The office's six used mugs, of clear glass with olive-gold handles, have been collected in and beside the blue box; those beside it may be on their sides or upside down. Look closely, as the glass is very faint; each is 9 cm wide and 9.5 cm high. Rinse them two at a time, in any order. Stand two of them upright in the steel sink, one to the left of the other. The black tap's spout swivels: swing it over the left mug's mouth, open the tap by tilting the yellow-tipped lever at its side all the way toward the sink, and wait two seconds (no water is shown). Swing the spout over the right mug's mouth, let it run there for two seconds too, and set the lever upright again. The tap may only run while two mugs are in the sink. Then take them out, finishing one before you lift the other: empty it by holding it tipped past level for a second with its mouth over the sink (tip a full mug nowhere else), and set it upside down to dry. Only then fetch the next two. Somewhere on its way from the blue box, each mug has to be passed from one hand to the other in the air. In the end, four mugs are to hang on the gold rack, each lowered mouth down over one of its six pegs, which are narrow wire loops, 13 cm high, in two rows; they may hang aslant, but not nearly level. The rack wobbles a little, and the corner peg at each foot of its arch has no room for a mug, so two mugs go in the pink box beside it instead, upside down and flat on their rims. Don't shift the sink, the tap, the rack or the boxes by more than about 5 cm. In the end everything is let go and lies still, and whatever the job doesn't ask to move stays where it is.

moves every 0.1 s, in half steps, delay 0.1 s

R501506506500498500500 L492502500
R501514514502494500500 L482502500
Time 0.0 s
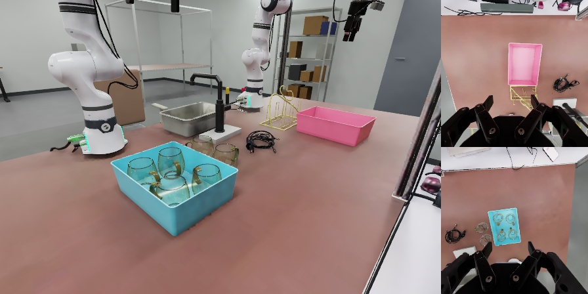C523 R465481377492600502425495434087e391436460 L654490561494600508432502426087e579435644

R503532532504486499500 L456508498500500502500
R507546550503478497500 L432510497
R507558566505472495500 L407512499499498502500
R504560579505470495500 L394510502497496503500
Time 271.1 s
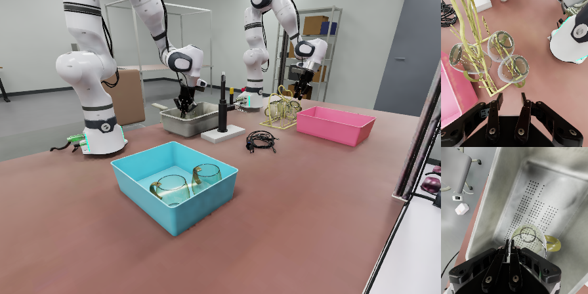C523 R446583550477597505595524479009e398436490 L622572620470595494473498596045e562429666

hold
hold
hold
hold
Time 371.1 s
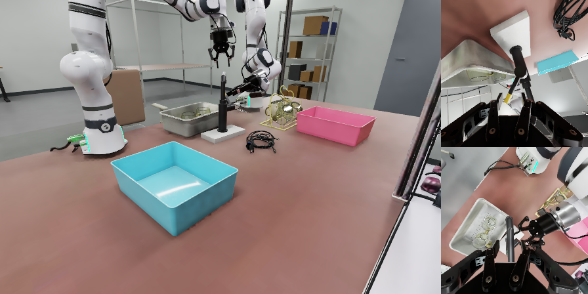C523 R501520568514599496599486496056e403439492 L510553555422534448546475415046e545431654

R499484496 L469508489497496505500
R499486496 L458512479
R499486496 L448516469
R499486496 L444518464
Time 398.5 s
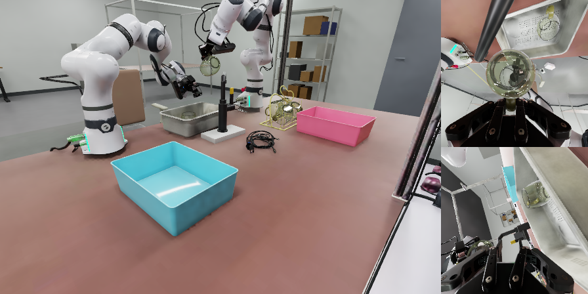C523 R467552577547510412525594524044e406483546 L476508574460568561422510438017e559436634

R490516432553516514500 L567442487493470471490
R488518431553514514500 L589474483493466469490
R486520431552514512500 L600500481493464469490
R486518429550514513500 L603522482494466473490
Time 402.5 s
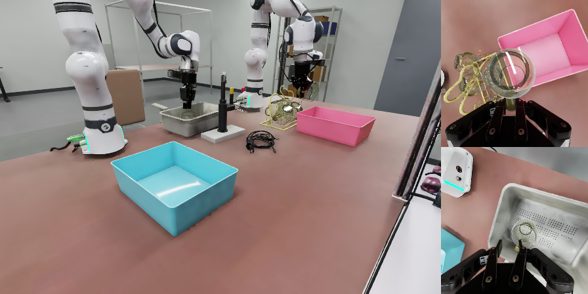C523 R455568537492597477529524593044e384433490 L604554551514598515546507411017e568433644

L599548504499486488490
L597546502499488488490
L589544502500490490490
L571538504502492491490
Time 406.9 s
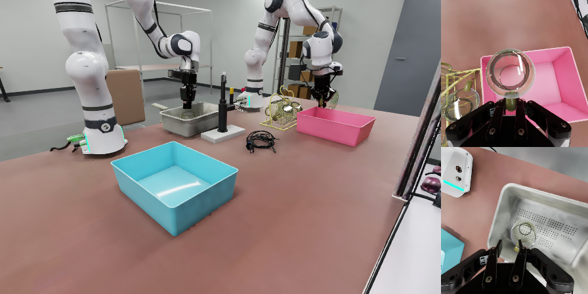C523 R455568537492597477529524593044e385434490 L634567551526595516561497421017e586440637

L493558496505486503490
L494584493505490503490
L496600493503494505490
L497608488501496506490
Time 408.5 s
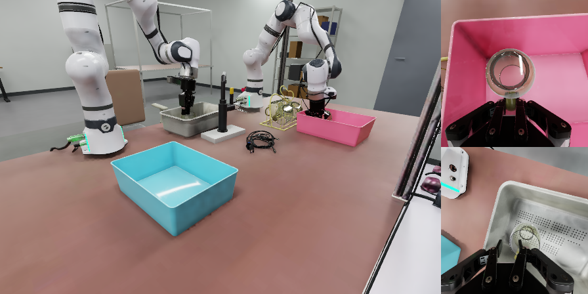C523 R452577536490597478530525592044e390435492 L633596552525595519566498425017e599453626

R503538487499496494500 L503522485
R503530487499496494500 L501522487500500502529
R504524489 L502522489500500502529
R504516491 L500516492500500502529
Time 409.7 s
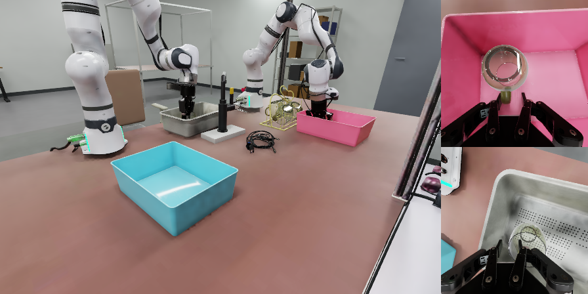C523 R453583534492597477529524593028e394436492 L633594547525595519566497425046e599454624

R500498500500500500472 L476434510
R500498502500500500488 L476444514
R500498500500500500492 L477454518503502505500
R500498500500500500492 L478460520503502505500
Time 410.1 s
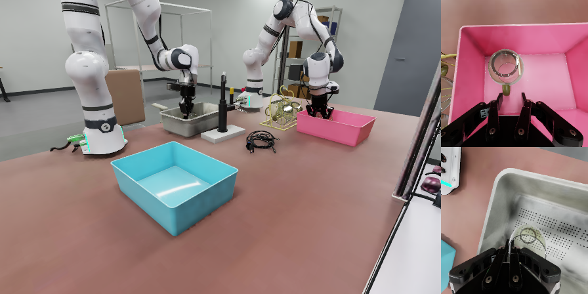C523 R453583534492597477529524593008e394436492 L631587545526595518567496426046e597451626

R500498500500500500492 L478464521503502505500
L479468523504502507500
L479468523504502507500
L479466523504502507500
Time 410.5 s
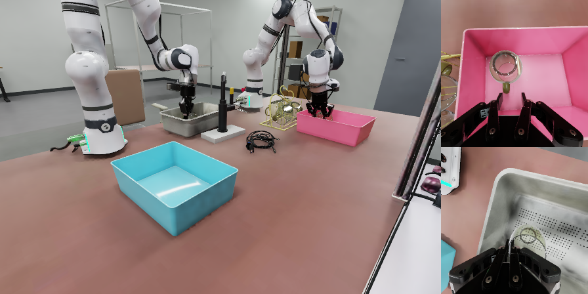C523 R453583534492597477529524593008e394436492 L631585544527595518566495425046e595450626

L479470525503500505500
L481474525503500505500
L482478527504500507500
L482482529506500507500
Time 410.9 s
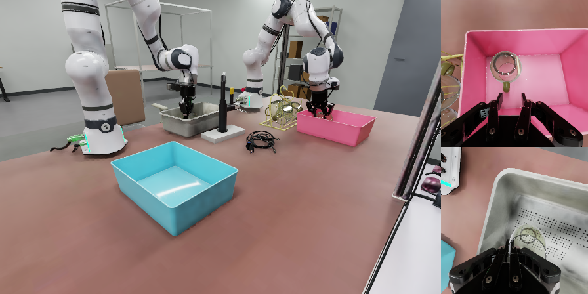C523 R453583534492597477529524593008e394436492 L631583543527595518567495426046e595449627

L482482529506502507500
L482482527504502507500
L485484522
L492488520
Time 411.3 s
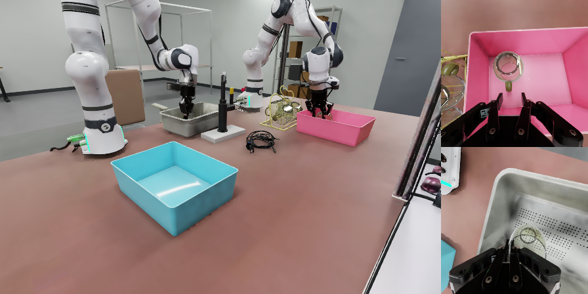C523 R453583534492597477529524593008e394436492 L629582545525595519566498425046e594449627

L497494515
L497498507
hold
L499504494
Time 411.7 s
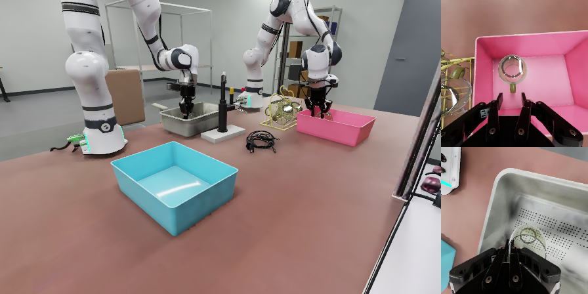C523 R453583534492597477529524593008e394436492 L629581548524595520566499425046e593447630

L501504494
L501504494
L501504494
L501504494
L501504494
L501504494
L501504494
L501504496
L501504496
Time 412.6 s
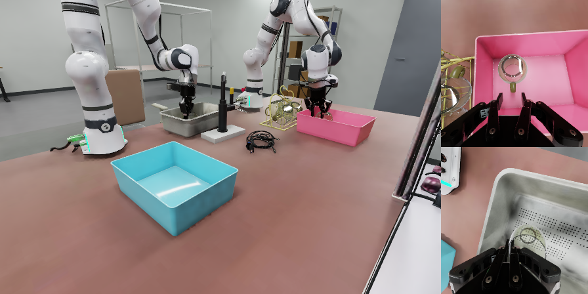C523 R453583534492597477529524593008e394436492 L628581547524595519566499425046e593447630

L501504496
L501504496
L501504498
L501502498
L503502497
L503500497
hold
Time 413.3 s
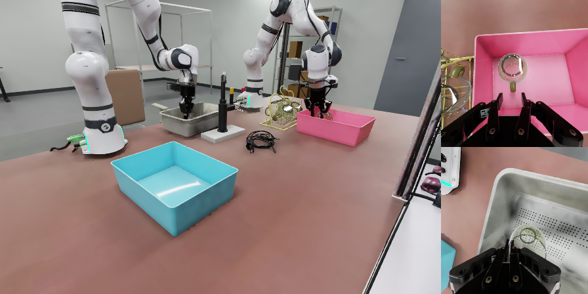C523 R453583534492597477529524593008e394436492 L628581547523595519566499425046e593447629

hold
hold
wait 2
R498490500 L500490500
R498480500 L500480500
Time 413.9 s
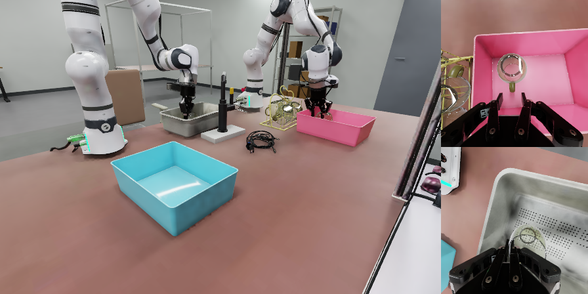C523 R453583534492597477529524592008e393436492 L628581547523595519566499425046e593447629

R500454500495498497492 L496454501
R501432504493496496492 L491430504500504500500
R503410505481494488492 L475408508501510504500
R504398507471492482492 L462394515499516506500
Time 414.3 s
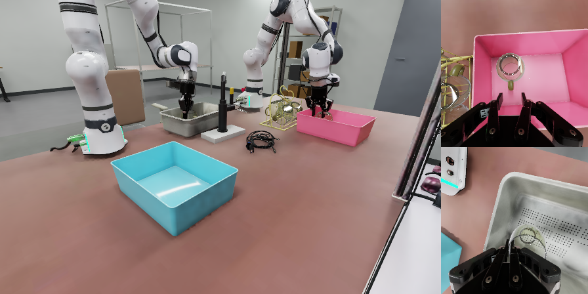C523 R453578533493596473529528592008e390435492 L628578545522596518566499425046e592446630

R509402510462490476492 L447396521498522509500
R517414512455488474492 L435406530496528511500
R524428515452488472492 L425424538497532515500
R531440517452488472492 L419436541495534515500
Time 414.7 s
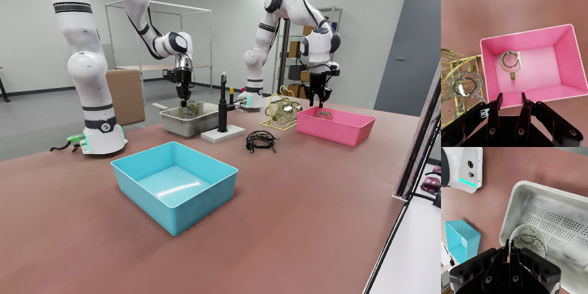C523 R452561533506587452527545585008e383434492 L618563542514598512555502417046e584439637

R534452523455490474492 L417446540495536515500
R537462528455490476492 L416452538493538516500
R539470534456490477492 L418454536491538516500
R539474536454490478492 L420456535491538514500
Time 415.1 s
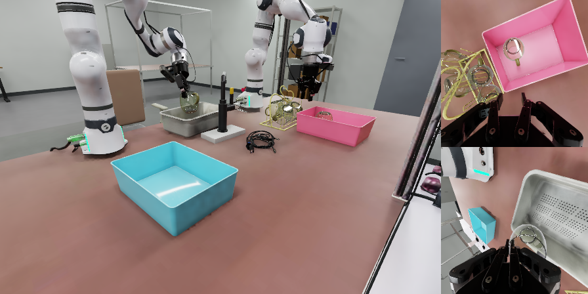C523 R454551533519573435529559575008e385435495 L606556543503600507540505408046e575435642

R540476538454490478492 L422456535491538512500
R540478540453488476492 L422458535493536512500
R541478542453488476492 L422458537493536512500
R538478540455488476492 L420458537495536514500
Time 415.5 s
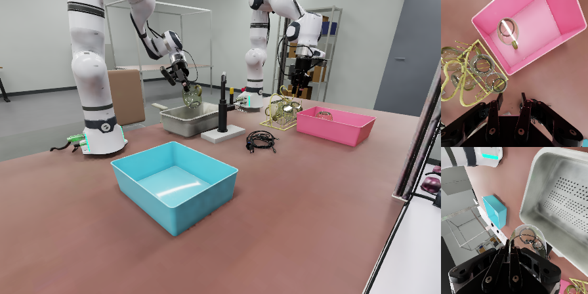C523 R457543535532549419534574558008e395439504 L591549544490599500518502402046e563432647

R538478540455488476492 L418458536495538514500
R538478538455488476492 L416458534493538516500
R538478538453488474492 L415458532493538516500
R537478536453488474492 L417458532493536516500
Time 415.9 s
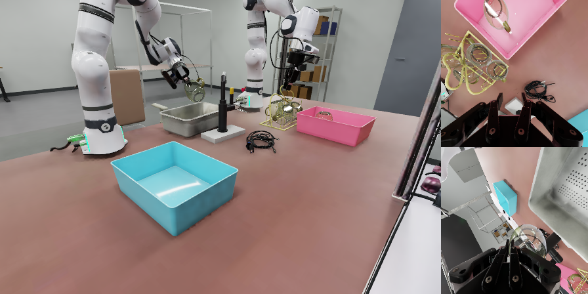C523 R460536537540527413539581543008e401445512 L579543545479598498500498400046e556431650

R537480536453488474492 L417458532494536518500
R535482535453488474492 L417456530492536518500
R535480535453488474492 L416454526492536518500
R535480535453488474492 L415452524492536520500
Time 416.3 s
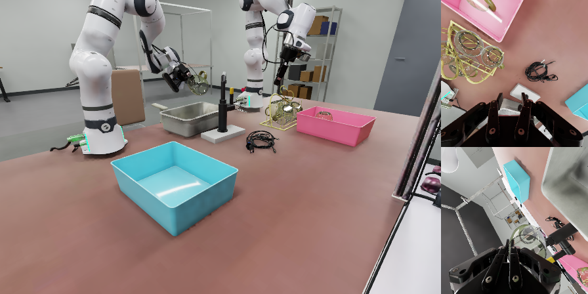C523 R463528541548496412549584523008e406453522 L564537546466594500478492403046e551430653

R533480535453486476492 L413450522492538520500
R532478534451486476492 L412450520490538521500
R532478534450486479492 L414452518490536521500
R532476534448488479492 L414452518491536523500
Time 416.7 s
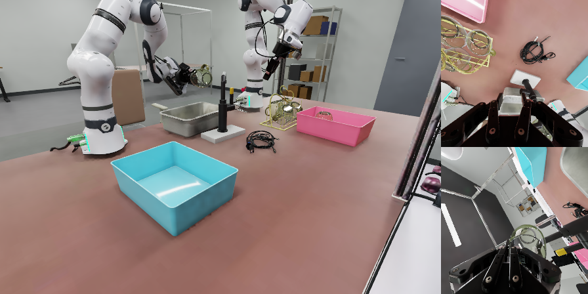C523 R466521544550469419560580506008e408459529 L550531547455589503461483410046e549430654

R531478534448488481492 L414452520493536522500
R528482532450488481492 L414452518493536522500
R525492527460488487492 L413452516493538522500
R520500522467490491492 L413454514491538525500
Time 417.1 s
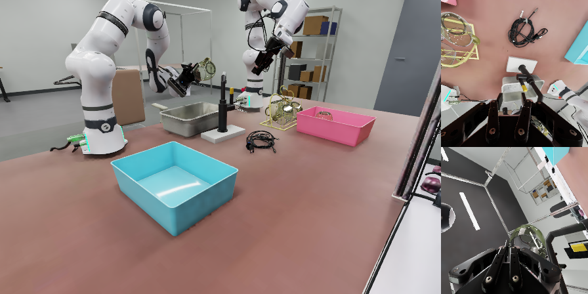C523 R469514547548446430569572492008e409464533 L537524549446584508446473420046e549430655

R514508517477492497492 L412456512492538527500
R511512514484494500492 L412458510494538526500
R511516512488494503492 L412460508494538528500
R511518512491494504492 L409460507496538528500
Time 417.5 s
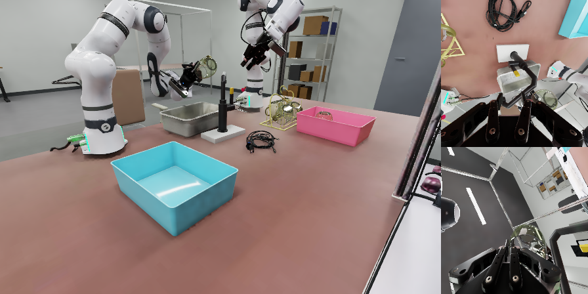C523 R470513548546441434571569488008e409466534 L526518550439578514437463432046e550430654

R513520511491494504492 L407460505496538528500
R513520511491494504492 L407458505496540528500
R512520507493494504492 L409458505496538528500
R509518504495496503492 L417460505496536526500
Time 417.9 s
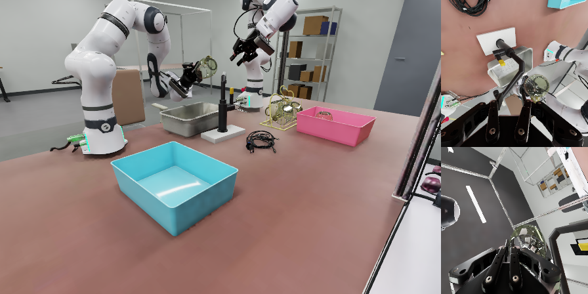C523 R470513549548440436571569487008e409467534 L512512551434571524430452447046e554431650

R506512501 L435468505497528521500
R504504499 L446474504498524519500
L454476507499520515500
R504496499 L461480507501518512500
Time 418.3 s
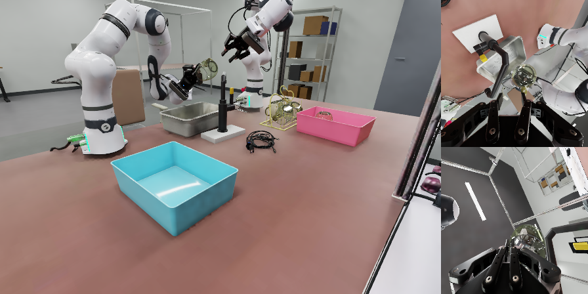C523 R471516549549438439570570487008e410468535 L502507551431565532428443460046e558432644

R503496497 L464482506500516510500
R501496498 L471486507502514508500
R501496498 L477488507502512508500
R501496498 L479490507501510506500
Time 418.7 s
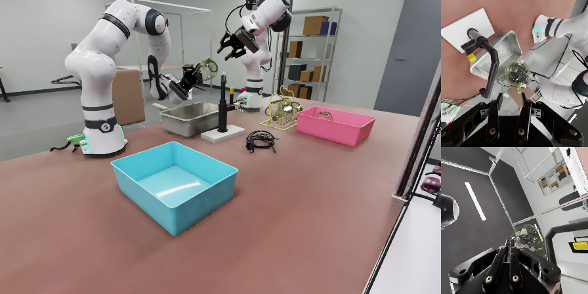C523 R471516549549438439570570487008e410468535 L498505551430562535429439465046e559433642

R501496498 L481490506501510506500
R501496498 L479490509501510504500
R501496498 L481492508503510503500
L488496509502508501500
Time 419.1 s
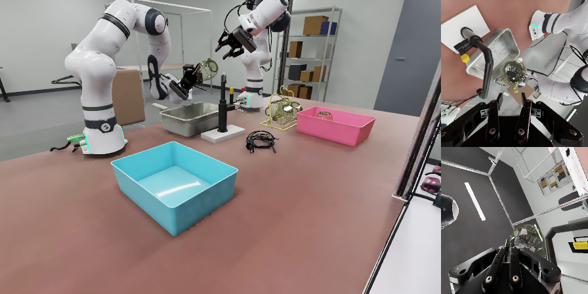C523 R471515549549439438570570487008e410468535 L495504551429560537430437468046e560433640

L492498508504506501500
L497500507
L498500509
L498502509
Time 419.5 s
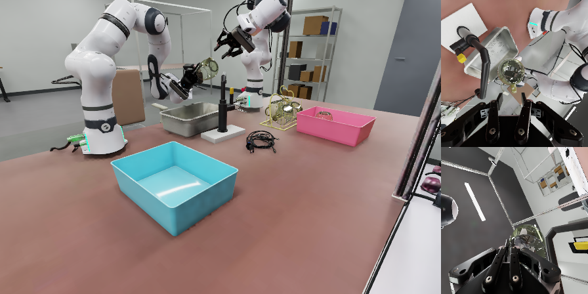C523 R472515549549439438570570487008e410467535 L494503551429559538430436469046e561434639

L499502506
L501504504
L503504503
L502504501
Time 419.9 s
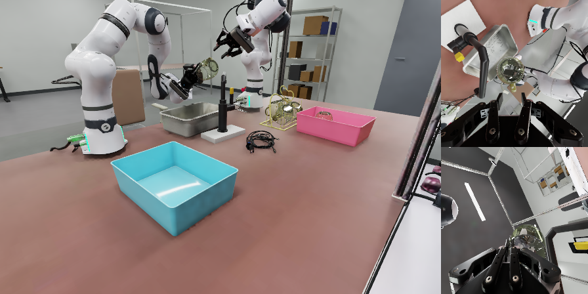C523 R472515549549439438570570487008e410467535 L494503552429558540430436469046e562434639

hold
hold
hold
hold
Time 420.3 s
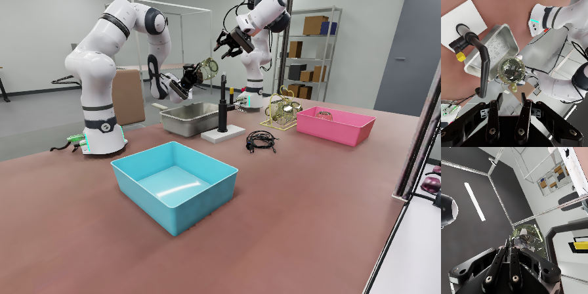C523 R472515549549439438570570487008e410467535 L494503552430559540429436469046e562434639

hold
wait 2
L497504503500498498500
L491508506
L479518515499496494500
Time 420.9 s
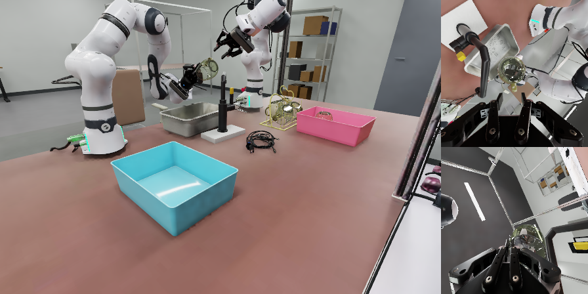C523 R472515549550439438570570487008e410467535 L494503552430559540429437469046e561434639

L468530522498494492500
L457542528498492490500
L454550533497490488500
L468540528496488491500
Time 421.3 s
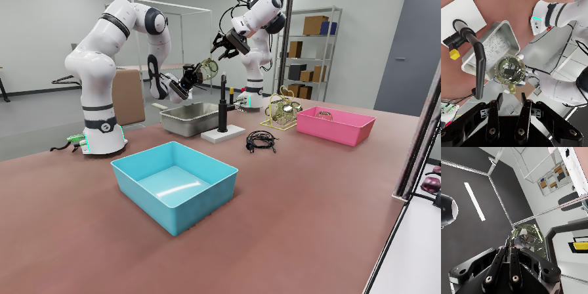C523 R472515549550439438570570487008e410467535 L489506555431560541428439468046e560434639

L471536527494488491500
L476532522495488495500
L479528517495488495500
L479528517495490497500
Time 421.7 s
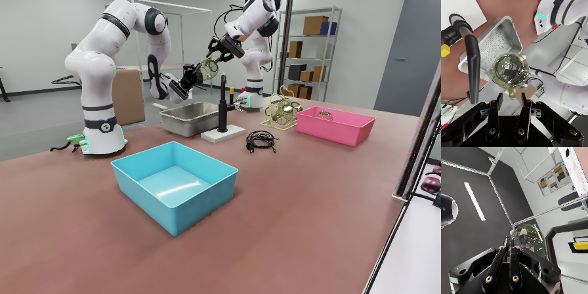C523 R472515549550439438570570487008e410467535 L484511558433562541426441468046e558433641

L481524515496490499500
L482522512496490499500
L486520509494490499500
L486520509494490499500
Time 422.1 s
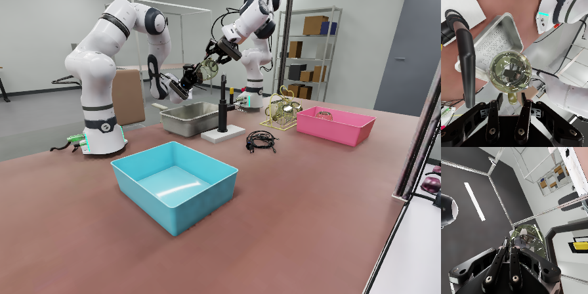C523 R472515549550439438570570487008e410467535 L481513560434562541425442468046e557433641

L486518509494490499500
L490516509494490499500
L492514508494490499500
L494514508494492499500
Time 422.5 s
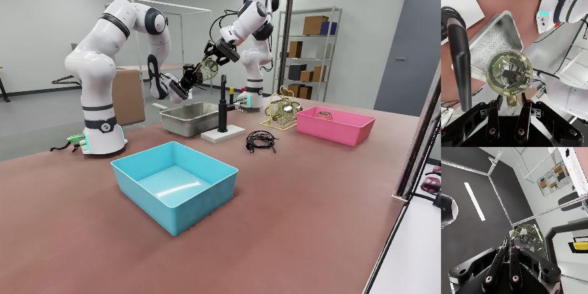C523 R472515549550439438570570487008e410467535 L479515561433562541426442467046e556433641

L497512507494492499500
L497510505494492499500
L499510504494492499500
L499508504494492499500
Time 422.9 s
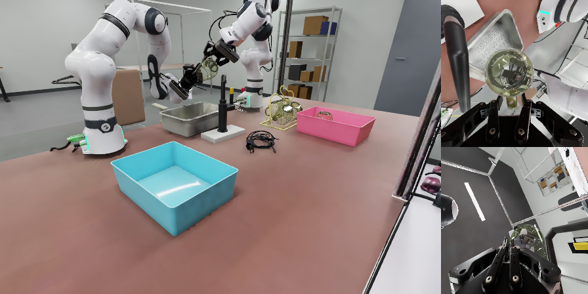C523 R471515549550439438570570487008e410467535 L479516561433562541426442467046e556433642

L499508504494492499500
L501508504494492499500
L501508504494492499460
L505504503493494497460
L509500502493498497460
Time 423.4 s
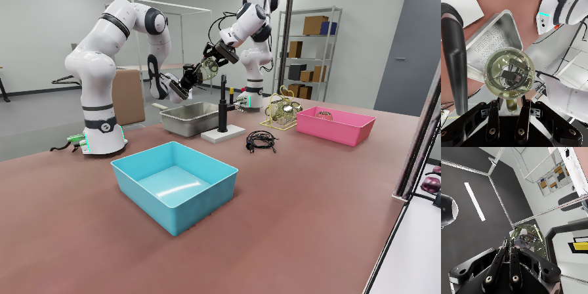C523 R471515549550439438570570487008e410467535 L478517561432562539427441465036e555432643

L510496500496498499472
L513498501498502499482
L513498501500504500482
L513498501500504502482
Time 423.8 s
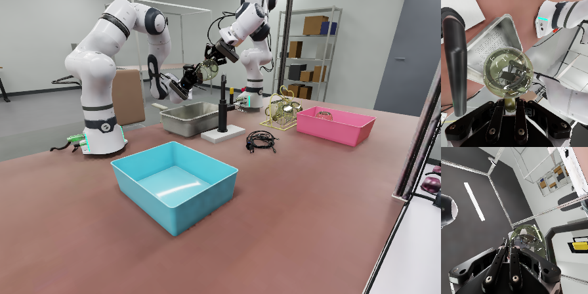C523 R472515549550440438570571487008e410467535 L477517561432564535427441465018e552432646

L511498504
L511498504
L511498504
L511498504
L511498504
L511498504
L511498504
L511498504
L511498504
L511498504
L511498504
L511498504
R498498500500500498536 L511498504
R498498500500500498536 L511498504
R498498500500500498536 L511498504
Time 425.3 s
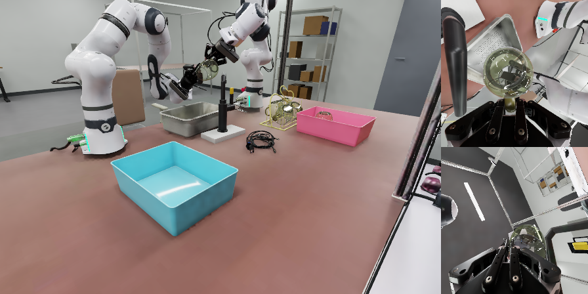C523 R472515549549439438570570487013e410467535 L477517561432564535427441465018e552432646

R500504500500500500525 L509494502
R502506501502498500513 L502490500
R502506501 L500490498
R502506501 L497490497
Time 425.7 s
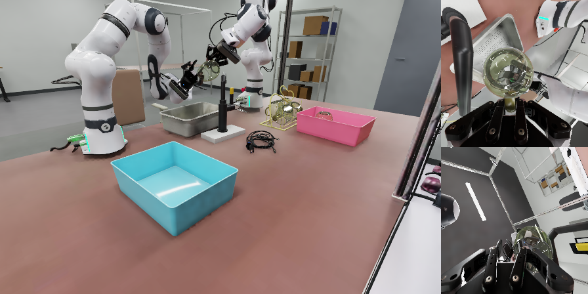C523 R471514549549439438571570486044e410467535 L479518562432564536427441465018e552432647

R502506501 L497490497
R502506501 L497492495
R502506501 L499496496
R502506501
